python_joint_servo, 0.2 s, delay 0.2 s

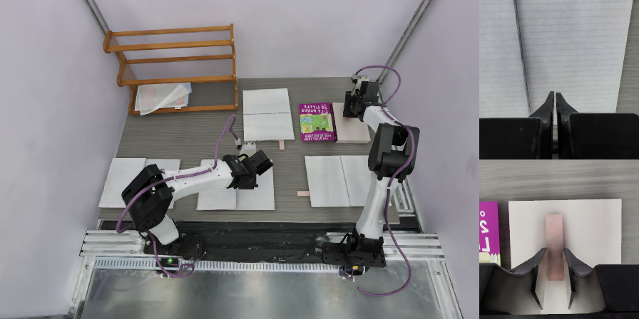R joints -6 130 97 -10 -4 -5, 580 -354 43, 74 0 -68, 0 -100 0, 17. L joints -55 92 60 -38 -22 -53, 222 57 68, 49 -4 -87, 2 -100 5, 0. Camera -154 23 949, 47 7 -88, 6 -100 -5
right.servo_j([-0.099, 2.272, 1.685, -0.166, -0.072, -0.080])
right.gripper.move(0.017)
left.servo_j([-0.955, 1.609, 1.046, -0.662, -0.392, -0.921])
left.gripper.move(0.000)

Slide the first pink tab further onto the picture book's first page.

right.servo_j([-0.099, 2.272, 1.683, -0.155, -0.067, -0.075])
right.gripper.move(0.011)
